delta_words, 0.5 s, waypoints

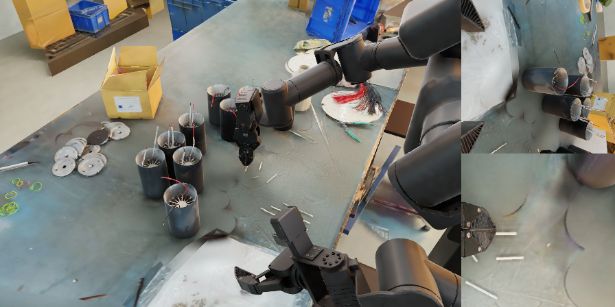R 59 846 883, 0 100 0, 95 -1 -31, 2. L 44 671 419, -53 60 60, 74 -3 67, 108. Camera 881, 0 68 74, 100 0 0

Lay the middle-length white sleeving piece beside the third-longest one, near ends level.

R right 67 up 18 near 66 ccw 31 close 2
